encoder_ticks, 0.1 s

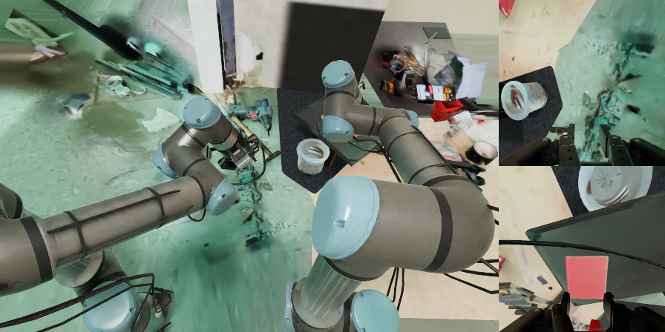R joints 83 -84 108 -132 -118 55, 570 -368 230, 22 -50 -84, 92 39 1, 46. L joints 42 -96 122 -141 -94 -81, 427 0 210, 23 -36 -91, -48 77 -42, 34. Camera -117 1 966, 57 -1 -82, 2 -100 2
2991,1095,3272,542,707,2676,46,2526,959,3435,446,977,1130,34

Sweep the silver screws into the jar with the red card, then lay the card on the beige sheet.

2972,1114,3253,590,694,2762,6,2526,959,3435,446,977,1130,35
